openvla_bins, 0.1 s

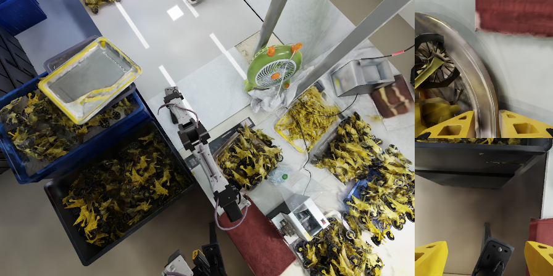R -68 417 641, -25 -15 96, 78 -62 11, 63. L 124 226 900, 36 2 93, -64 74 23, 18. Camera 955, 0 -18 -98

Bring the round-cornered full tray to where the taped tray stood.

128 128 128 128 128 128 173 128 128 128 128 128 128 0
